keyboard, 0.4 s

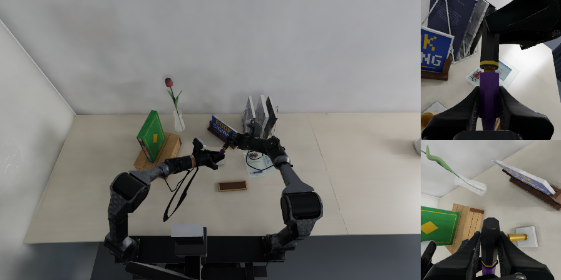R 106 829 518, -61 59 52, 70 71 1, 22. L 54 881 466, 88 31 37, 48 -45 -76, 22. Camera 1043, 1 85 53, 100 -1 0

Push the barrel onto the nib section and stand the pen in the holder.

R> r1 s1 x22 L> x22
